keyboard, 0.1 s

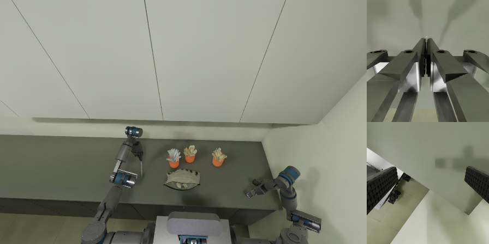R 437 1075 362, -3 97 23, 83 -10 54, 92. L -368 1179 651, 4 100 -7, 100 -4 3, 1. Camera 1283, -1 74 67, 100 1 0

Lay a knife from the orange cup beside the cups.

L> a3 f3 w2 x1
